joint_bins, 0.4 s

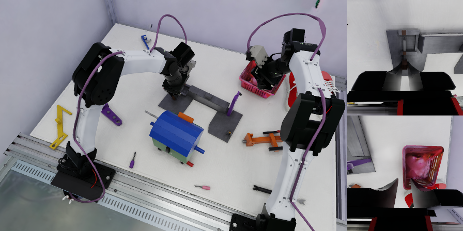R joints 7 133 124 -59 -23 -65, 518 -198 99, 29 43 -86, 95 -27 18, 38. L joints -25 119 86 -35 -3 -12, 402 116 23, 36 -11 -93, -23 -97 3, 14. Camera -153 -67 800, 50 17 -85, 33 -94 1

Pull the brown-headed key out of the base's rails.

128 128 128 128 128 128 111 127 119 114 132 128 126 30
